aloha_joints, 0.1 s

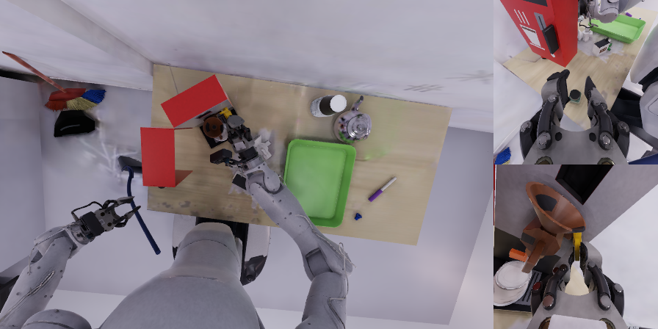R joints -71 -62 33 -83 -100 25 -10, 448 -13 188, 83 55 0, 43 -65 63, 9. L joints 154 -48 -110 -109 93 -36 47, 138 271 221, 53 -79 -30, -83 -56 0, 24. Camera 435 -65 912, -18 -3 -98, 11 -99 1
[2.687, -0.846, -1.917, -1.907, 1.623, -0.636, 0.819, 0.20, -1.248, -1.087, 0.582, -1.450, -1.739, 0.430, -0.167, 0.07]

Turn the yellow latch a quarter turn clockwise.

[2.687, -0.846, -1.917, -1.907, 1.623, -0.636, 0.819, 0.20, -1.285, -1.116, 0.638, -1.447, -1.538, 0.353, -0.262, 0.00]
